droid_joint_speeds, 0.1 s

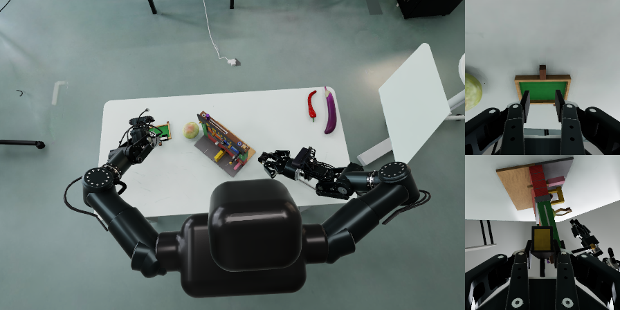R joints 78 -56 -37 112 -91 -29 1, 333 -122 181, 53 74 -42, -73 65 22, 31. L joints -72 38 10 -65 47 -29 29, 478 338 87, 38 5 -92, -12 99 1, 36. Camera 9 17 1214, 31 -1 -95, -7 -100 -1

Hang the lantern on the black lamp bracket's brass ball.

[0.04, -0.01, -0.06, 0.50, -0.35, 0.02, -0.52, 1.00, 0.00, 0.00, 0.00, 0.00, 0.00, 0.00, 0.00, 0.58]
